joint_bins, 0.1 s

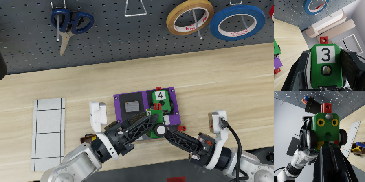R joints -15 -32 25 5 84 22 40, 234 -18 172, 48 87 8, 34 -11 -93, 0. L joints -22 33 -21 1 -83 28 -28, 269 12 186, 49 -87 0, -39 -22 89, 40. Camera 107 55 787, 35 -3 -94, -10 -100 0

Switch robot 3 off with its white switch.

129 127 128 127 128 128 128 0 128 128 128 128 128 128 128 89
